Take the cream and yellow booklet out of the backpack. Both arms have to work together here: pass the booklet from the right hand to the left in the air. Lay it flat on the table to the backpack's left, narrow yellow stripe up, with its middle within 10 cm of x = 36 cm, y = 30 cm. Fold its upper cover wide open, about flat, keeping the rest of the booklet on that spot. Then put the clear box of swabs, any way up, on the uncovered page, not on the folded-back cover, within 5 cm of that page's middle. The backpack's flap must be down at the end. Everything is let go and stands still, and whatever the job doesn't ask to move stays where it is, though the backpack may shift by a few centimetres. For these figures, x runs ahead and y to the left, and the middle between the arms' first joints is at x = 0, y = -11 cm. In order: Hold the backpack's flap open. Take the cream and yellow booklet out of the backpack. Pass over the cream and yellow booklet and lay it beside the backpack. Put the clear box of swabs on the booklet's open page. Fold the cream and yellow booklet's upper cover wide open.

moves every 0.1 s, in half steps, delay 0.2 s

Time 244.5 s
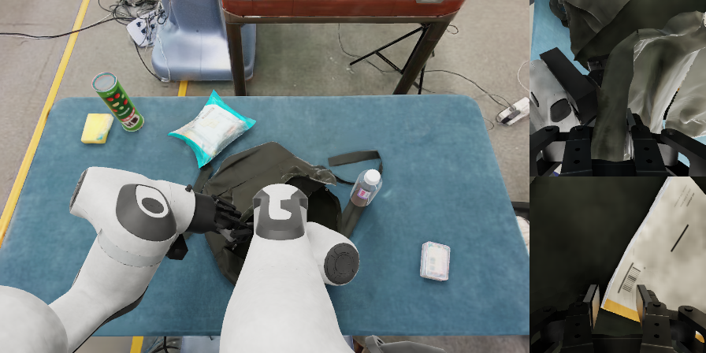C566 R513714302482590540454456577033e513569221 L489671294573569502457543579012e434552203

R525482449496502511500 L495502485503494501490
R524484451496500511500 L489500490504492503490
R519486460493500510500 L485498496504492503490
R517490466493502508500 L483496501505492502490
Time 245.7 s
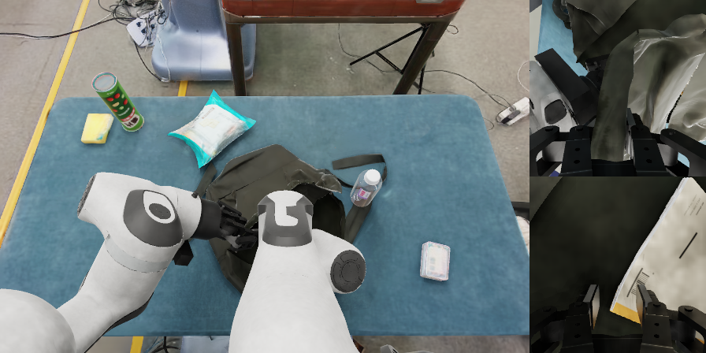C566 R515715297482591538453458578033e515567220 L491672291573568500459545579012e435552203

R512492479495502504500 L468488530504492503490
R504492485498502505500 L470492525502492504490
R499492494 L470494521502494504490
R498494501 L473496517502494504490
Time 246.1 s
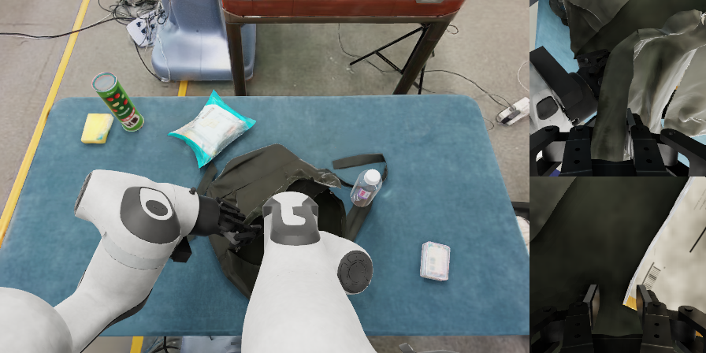C566 R518714295481592535455460580033e517565220 L491671293573568501458544579012e434552203

R497498504 L473496517502494504490
R498502505 L473498517502494504490
R499504503 L474498515502494504490
R499504503 L479502508
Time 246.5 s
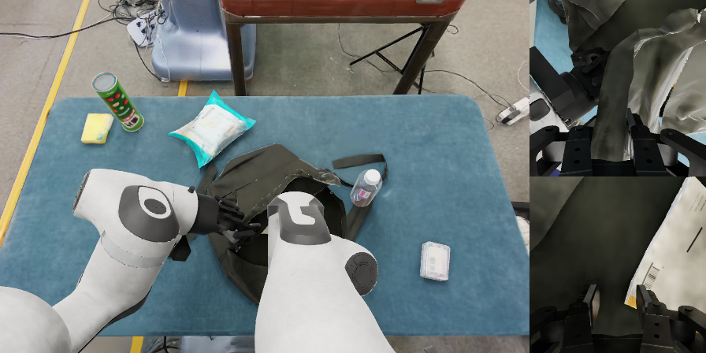C566 R518713294480591535457459580033e520564220 L490670294574568502458544579012e434552203

R499504503 L485504501
R499504503 L489506496
R499504503 L496504495
R502504504 L497504495
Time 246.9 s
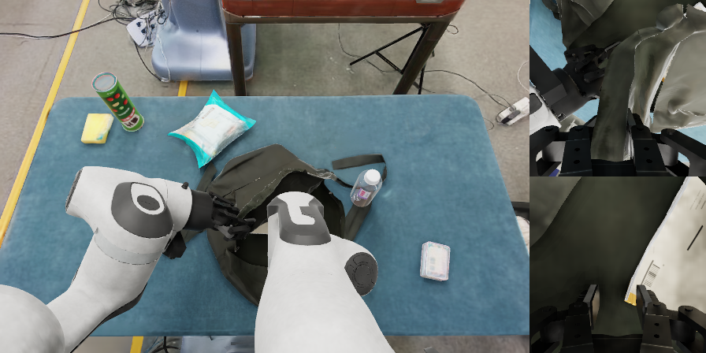C566 R517713294480591535456459580033e520564220 L488670296573568504456543579012e434552203

R502506504 L499504494
R502506504 L499504494
R502506504 L501502493
R500504504 L502500495
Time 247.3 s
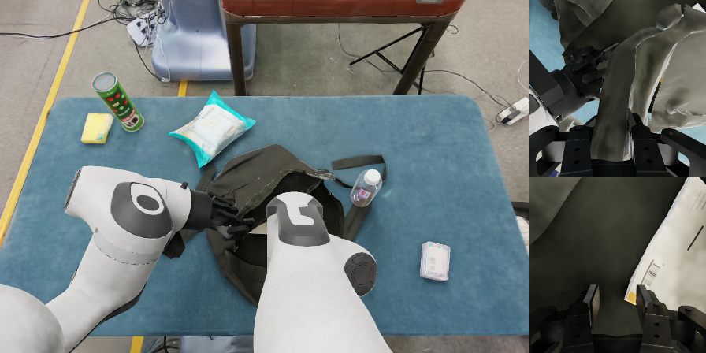C566 R517713294480591536456459580033e520564220 L487670296573568504456542579012e434552203

R497502504 L503498496
R495500504 L504496498
R495500504 L504496498
R497498504 L504496498
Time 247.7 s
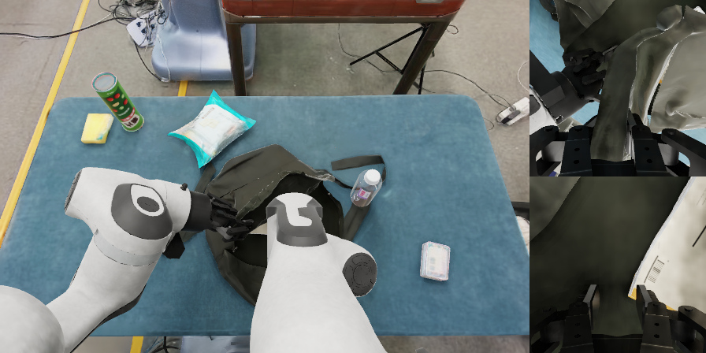C566 R518714294481591535455460580033e519564220 L487671296572569504455543578012e434552203

L504496498
L504498498
hold
hold
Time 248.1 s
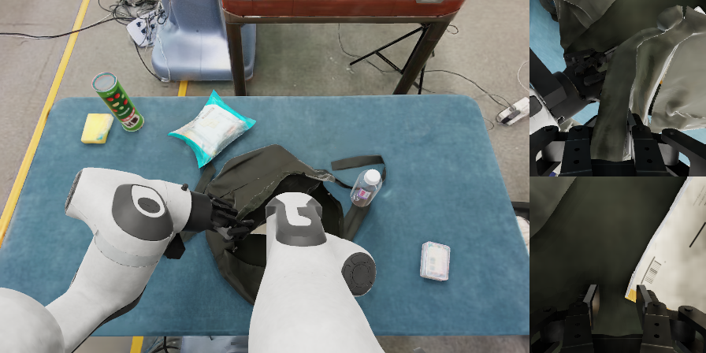C566 R517713294480591536456459580033e519565220 L487670296572569504455542579012e434552202

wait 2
R498502505
R496502511
R494504516
R491506519501500502500
R493508519
R495508518
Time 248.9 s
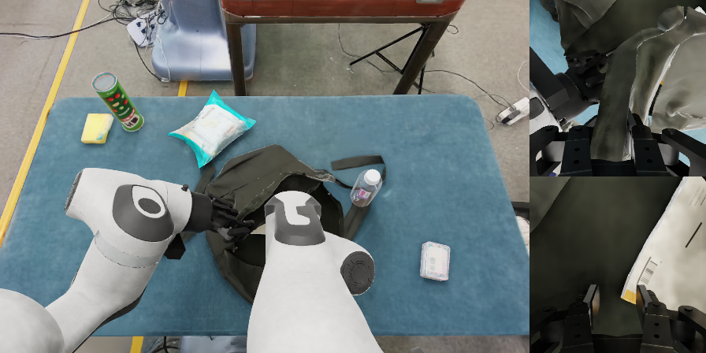C566 R517713296480591536455458579033e518565220 L487670295572569504455542579012e434552202

R497506517
R499506516
R498506514
R497506512
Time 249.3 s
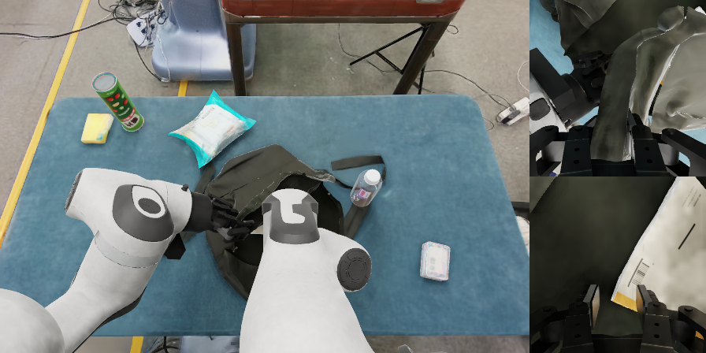C566 R515713298480590537455457578033e516566220 L487670295572569504455542579012e434552202

R497506512
R494508511
R497508508
R498508505
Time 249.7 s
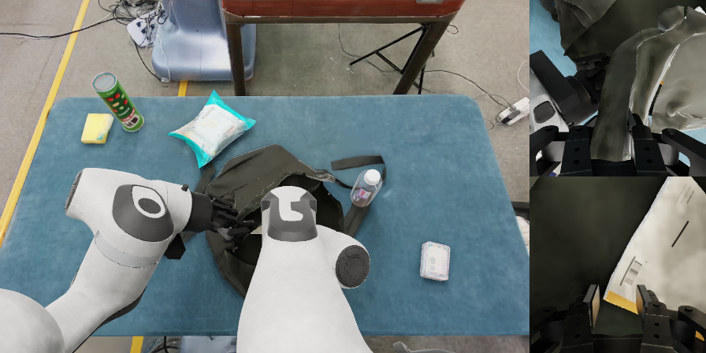C566 R515713300480590538455457578033e516566221 L487670295572569504455542579012e434552202

R499508503
R499506503
R499506503
R499506503
R499506503
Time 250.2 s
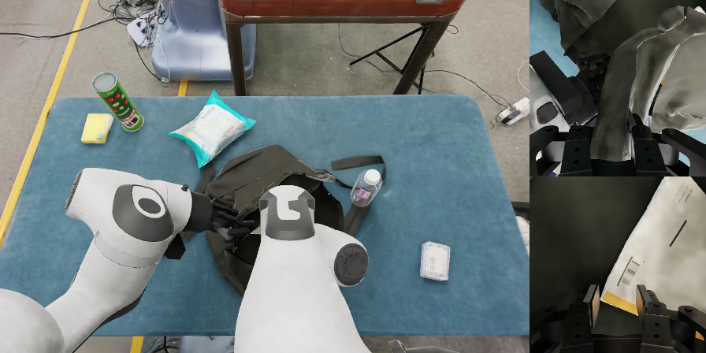C566 R515713300480590538455457578033e515567221 L487670295572569504455542579012e434552202

R501504502
hold
hold
hold
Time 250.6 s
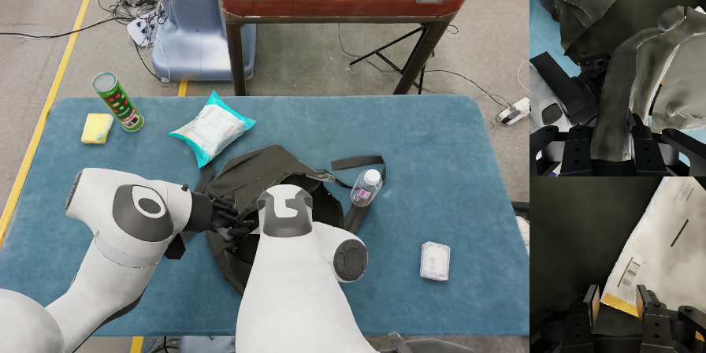C566 R515714301480591536456458579033e516567222 L487670295572569504455542579012e434552202

hold
R498498501503500501500
R496498502505500502500
R497498504508500503500
R498498505511500504500
R498496505513498505500
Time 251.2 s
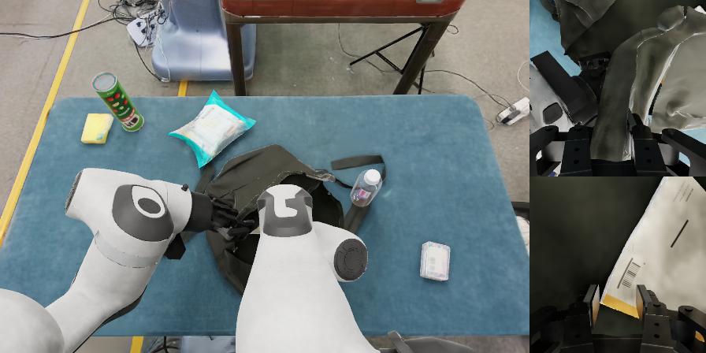C566 R514714301479591537457458580033e515567222 L487670295572569504455542578012e434552202

R497496504515496504500
R498496501516496506500
R498496496516496506500
R499496494516496506500
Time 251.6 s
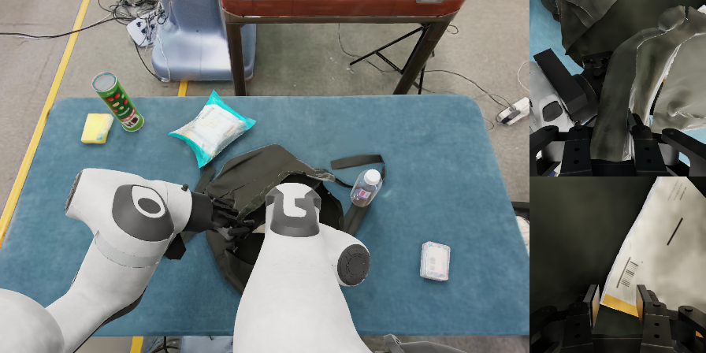C566 R513714302476588541458453578033e514568222 L487670295572569504455543578012e434552202

R499496494516496506500
R499496494518496505500
R499496494518496505500
R499496494518496505500
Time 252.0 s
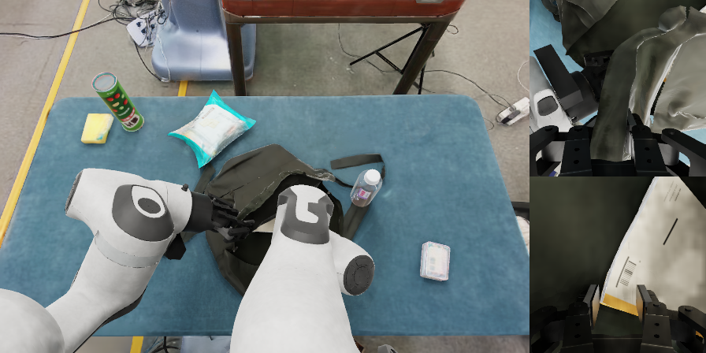C566 R513714303472584546460446574033e513568220 L487670295572569504455543578012e434552202

R499496494515496504500
R499496494516496506500
R497496495516496506500e478508473
R497496495518496505500e475510470
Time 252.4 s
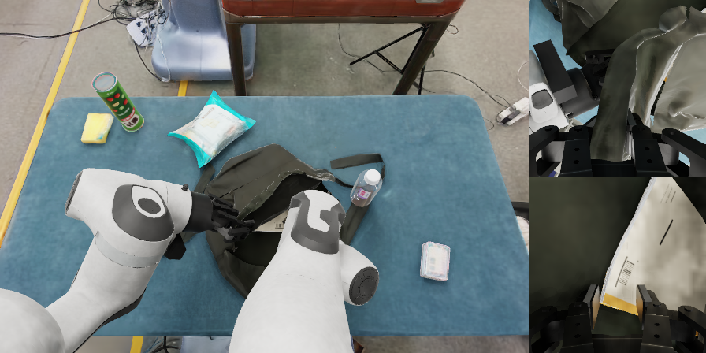C566 R512714303469580551461440570033e512568219 L487670295573569504455543578012e434552202

R497496495518496505500
R497494495520496504500
R496494495518496505500
R496494495518496505500
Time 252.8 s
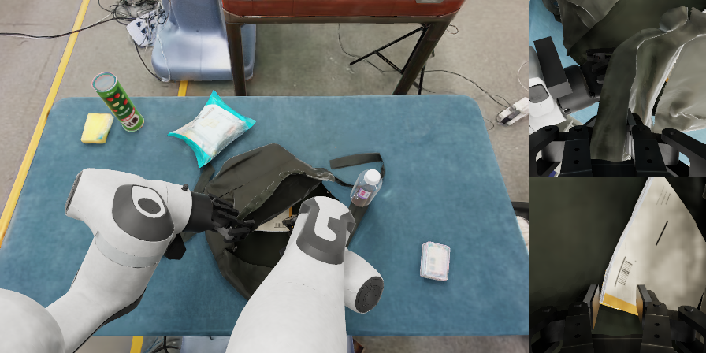C566 R512713303465576555463435566033e510569217 L487670295573569504455543578012e434552202

R496494495518496505500e475514474
R497494495515496504500e476512476
R499496494512496501500
R499496494510498498500
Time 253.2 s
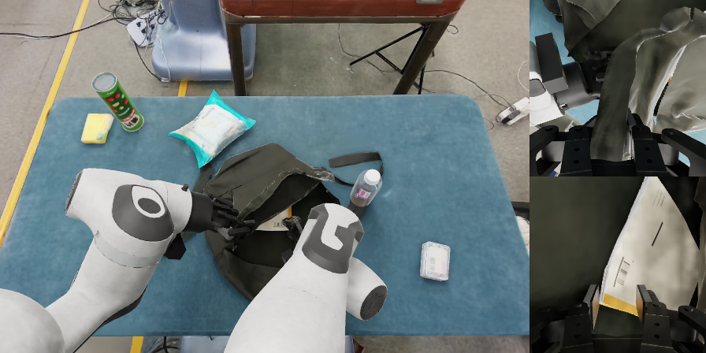C566 R511713303461571559465430562033e508570216 L487670295573569504455543578012e434552202

R499496494507500497500
R499496494507500497500
R499496494
R502496495
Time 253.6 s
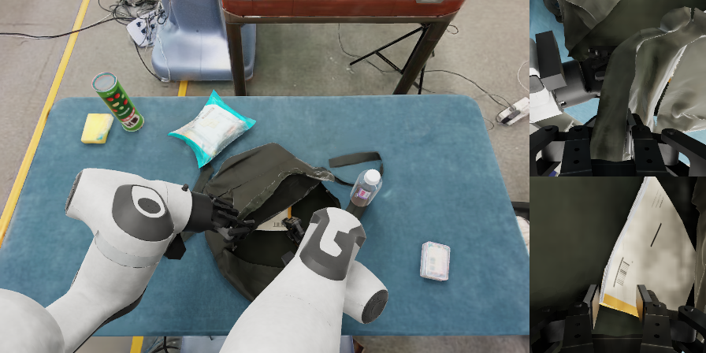C566 R511713303461569561464428559033e506572214 L487670295573569504455543579012e434552202

R505496497
R506496499
R507498501
hold
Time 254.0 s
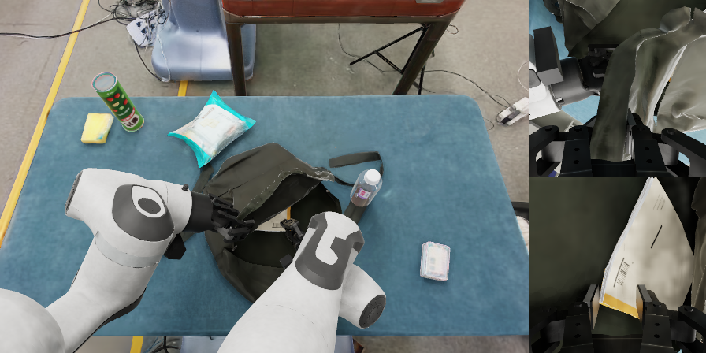C566 R510713302461568562463427558033e505572212 L487670295573569504455542579012e434552202

hold
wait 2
R497498499502498504500
R496498502504494505500
R496498502506492508500
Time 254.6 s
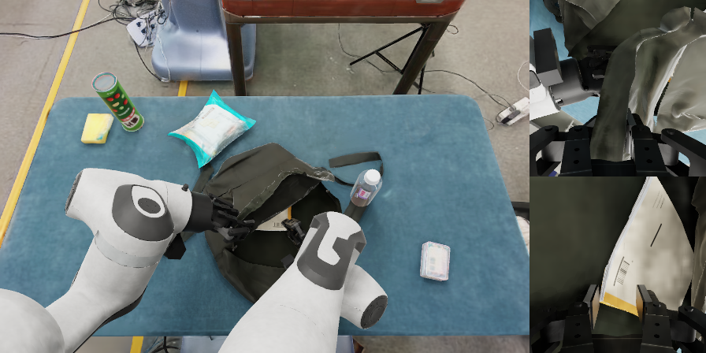C566 R511713303461568562463427557033e505572212 L487670295573569504455542579012e434552202

R498498505508492507500
R502498508508492507500
R502500508509490505500
R501500511509490505500
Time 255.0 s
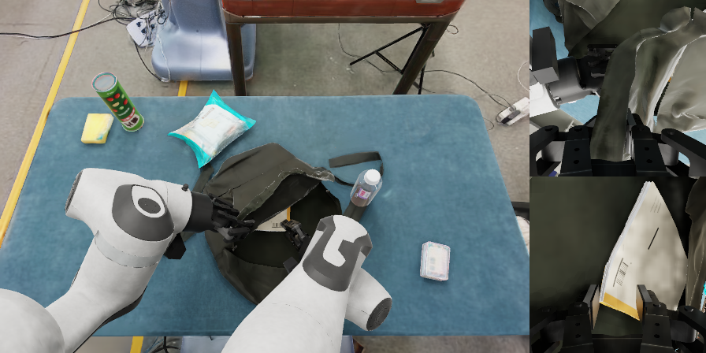C566 R510712302457565563464424554033e505572213 L487670295573569504455542579012e434552202

R500502509507488506500
R500506509506488504500e499508531
R499508507506488504500e503508534
R497510508504488503500
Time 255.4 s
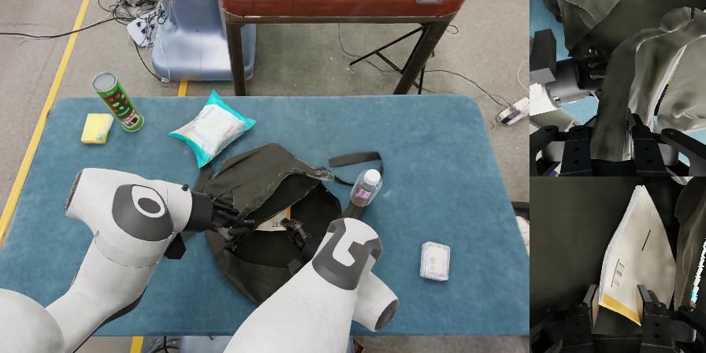C566 R510711303452559564464420548033e505573215 L487670295573569504455542579012e434552202

R494508507502490504500
R493508508499492503500
R490510507498494501500e509500524
R490510507496494502500e512498525
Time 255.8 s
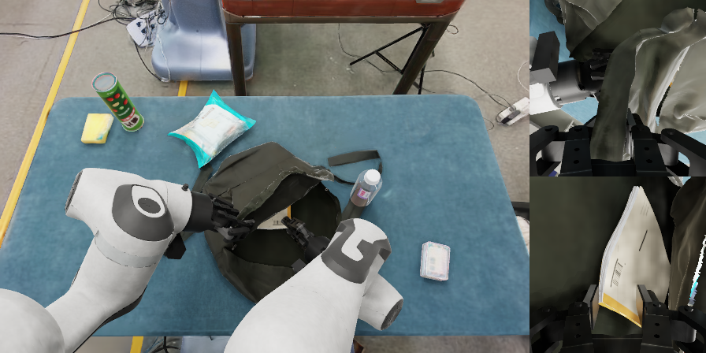C566 R511710304449556565465417543033e506573218 L487670296573569504455542579012e434552202

R489510510496494502500
R489506510496494502500
R487504510
R486504509
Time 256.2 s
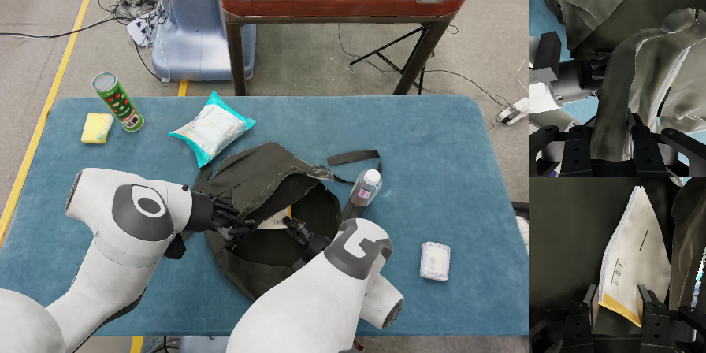C566 R511711304448555565465417543033e506573220 L487670296573569504455542579012e434552202

R486504507
R486504507
R486504507
R488502508
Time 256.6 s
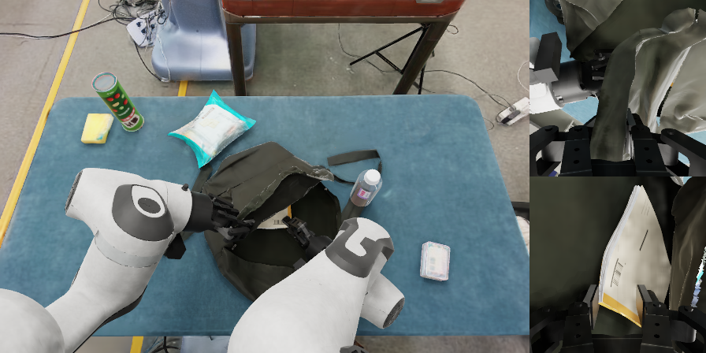C566 R511711305448555565464417542033e506573221 L487670296573569504455542579012e434552202

R491500509
R495500504
hold
R500500496
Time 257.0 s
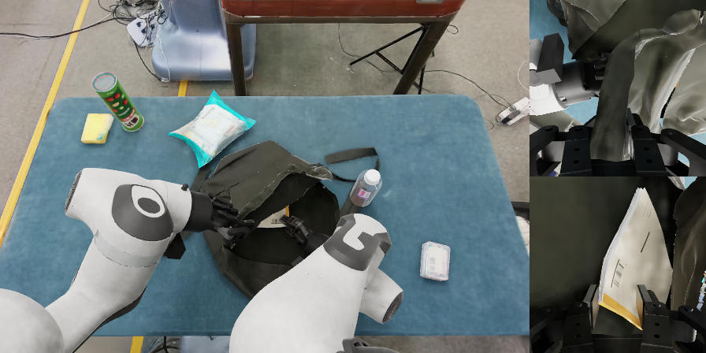C566 R510712306446555563464417542033e507574222 L487670296572569505455542579012e434552202

R502502495
R502502495
R502502495
R502500495
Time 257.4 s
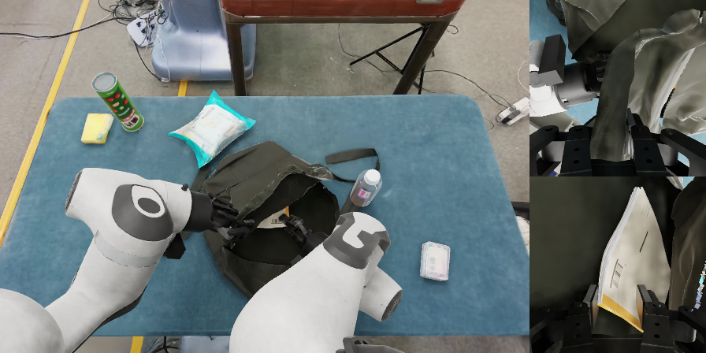C566 R509712306446555563464417542033e507574222 L487670296572569504455542579012e434552202

R500500496
R500500496
R500500496
hold
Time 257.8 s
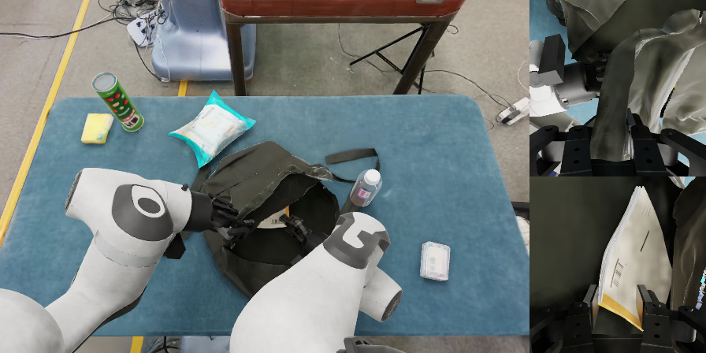C566 R510712306446556563464417543033e507574222 L487670296572569504455542579012e434552202

hold
R499498498503498501500
R497498499504494503500
R496496502506492504500
R497494504507488506500e511502524
R502494508510488507500e514502531
R507494510510488507500
